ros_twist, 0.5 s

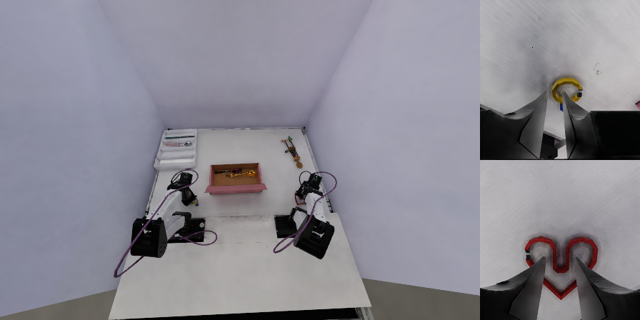R 157 -397 21, 40 -30 -87, -61 -79 -1, 36. L 139 295 21, 21 16 -97, 62 -78 0, 18. Camera -167 16 957, 54 -3 -84, -3 -100 1

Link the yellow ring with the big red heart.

right_twist: {linear: {x: 0.000, y: -0.001, z: -0.002}, angular: {x: 0.00, y: 0.00, z: 0.00}}
right_gripper: {position: 0.036}
left_twist: {linear: {x: -0.001, y: 0.000, z: -0.003}, angular: {x: 0.00, y: 0.00, z: 0.00}}
left_gripper: {position: 0.020}
